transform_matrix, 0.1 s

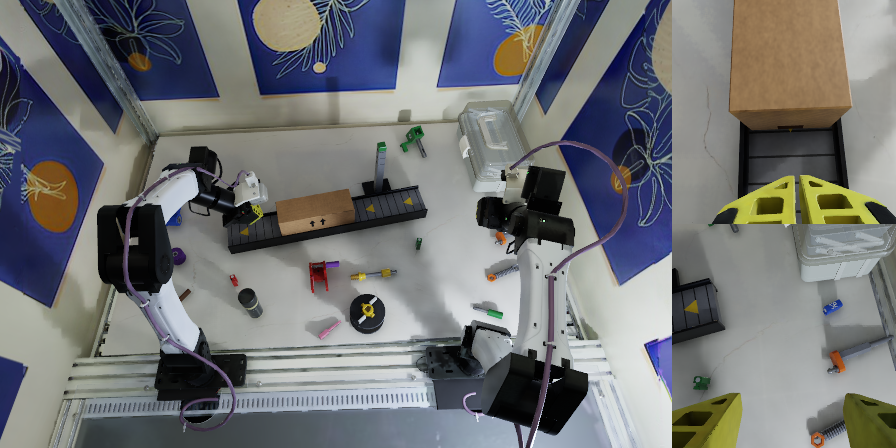R 269 -368 225, 67 -8 -74, -12 -99 0, 51. L 366 186 104, 12 -63 -77, -99 -17 -2, 0. Camera -196 -23 941, 53 1 -85, -3 -100 -3
right matrix: 0.733 -0.120 0.670 0.269 -0.091 -0.993 -0.078 -0.368 0.675 -0.004 -0.738 0.225; gripper: 0.051
left matrix: 0.119 -0.985 0.123 0.366 -0.760 -0.170 -0.627 0.186 0.639 -0.019 -0.769 0.104; gripper: 0.000

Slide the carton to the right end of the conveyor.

right gripper: 0.050
left matrix: 0.120 -0.985 0.126 0.367 -0.759 -0.173 -0.627 0.185 0.639 -0.020 -0.769 0.102
